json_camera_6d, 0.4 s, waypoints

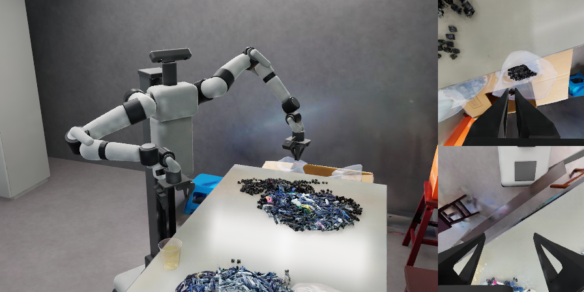R -158 204 1555, 2 92 39, 83 -23 51, 90. L 365 56 2013, 1 94 34, -78 -20 59, 11. Base. Camera 806, 0 -94 -34
{"right": {"position": [-0.158, 0.204, 1.555], "rotation": [-0.555, -0.311, 0.772, 0.832, -0.230, 0.505], "gripper": 0.090}, "left": {"position": [0.365, 0.056, 2.013], "rotation": [-0.628, 0.269, -0.730, -0.778, -0.203, 0.594], "gripper": 0.011}, "base": [0.000, 0.000, 0.000]}

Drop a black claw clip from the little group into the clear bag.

{"right": {"position": [-0.158, 0.204, 1.555], "rotation": [-0.555, -0.311, 0.772, 0.832, -0.230, 0.506], "gripper": 0.090}, "left": {"position": [0.357, 0.089, 2.031], "rotation": [-0.645, 0.256, -0.720, -0.764, -0.217, 0.607], "gripper": 0.008}, "base": [0.000, 0.000, -0.001]}
